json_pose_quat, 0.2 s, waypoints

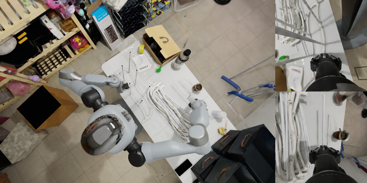R 599 -279 104, 27 0 -96, 96 0 27, 9. L 229 210 16, 26 -25 -93, -91 26 -33, 14. Camera 166 -11 1401, 8 10 -99, 77 -64 0
{"right": {"position": [0.599, -0.279, 0.104], "rotation": [0.097, 0.699, 0.702, 0.099], "gripper": 0.009}, "left": {"position": [0.229, 0.210, 0.016], "rotation": [0.031, -0.581, 0.792, -0.183], "gripper": 0.014}}

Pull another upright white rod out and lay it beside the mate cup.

{"right": {"position": [0.619, -0.290, 0.079], "rotation": [0.096, 0.702, 0.699, 0.100], "gripper": 0.000}, "left": {"position": [0.224, 0.212, 0.011], "rotation": [0.026, -0.584, 0.792, -0.176], "gripper": 0.000}}
